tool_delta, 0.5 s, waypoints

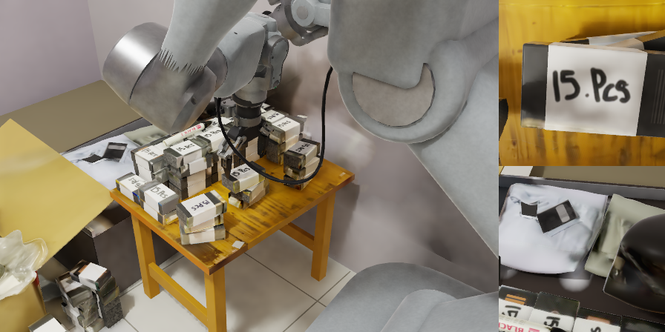R -85 424 1112, -71 57 42, 52 2 85, 100. L -10 586 892, -5 99 9, 67 -3 74, 100. Camera 679, 0 55 84, 100 0 0

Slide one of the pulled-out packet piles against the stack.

L499514528504495499500
